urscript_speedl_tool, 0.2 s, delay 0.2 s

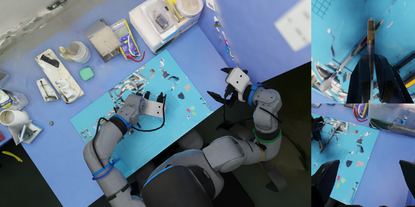R 195 792 129, -69 60 41, 54 5 84, 82. L -38 942 53, 17 99 -3, -23 1 -97, 8. Camera 984, 0 100 8, 100 0 0

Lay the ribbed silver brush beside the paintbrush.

speedl(in_tool([0.000, 0.000, 0.000, 0.00, 0.00, 0.00]), a=5) # right
rq_move(0) # right
speedl(in_tool([0.002, 0.022, -0.005, -0.16, 0.02, 0.71]), a=5) # left
rq_move(255) # left
